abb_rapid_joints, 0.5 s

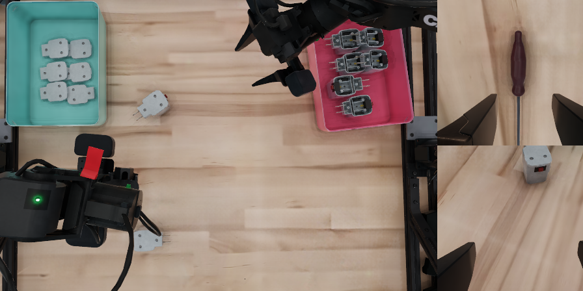R joints -38 104 73 -34 -40 -52, 162 -67 142, -31 65 -69, 91 42 -2, 66. L joints -11 90 59 -60 1 -6, -54 207 92, -1 0 -100, -100 9 1, 35. Camera -3 3 700, 4 -2 -100, -1 -100 2
T_ROB_R: MoveAbsJ [-37.7,104.3,73.1,-34.0,-39.7,-52.3], vmax, fine, tool0;
T_ROB_R: g_MoveTo 66.4;
T_ROB_L: MoveAbsJ [-11.1,89.6,59.2,-59.5,0.6,-6.4], vmax, fine, tool0;
T_ROB_L: g_MoveTo 34.8;

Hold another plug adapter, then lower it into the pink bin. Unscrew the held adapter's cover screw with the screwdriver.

T_ROB_R: MoveAbsJ [-29.4,124.6,93.8,-25.5,-45.0,-46.7], vmax, fine, tool0;
T_ROB_R: g_MoveTo 72.2;
T_ROB_L: MoveAbsJ [-10.9,91.0,55.6,-54.4,0.7,-6.3], vmax, fine, tool0;
T_ROB_L: g_MoveTo 34.2;
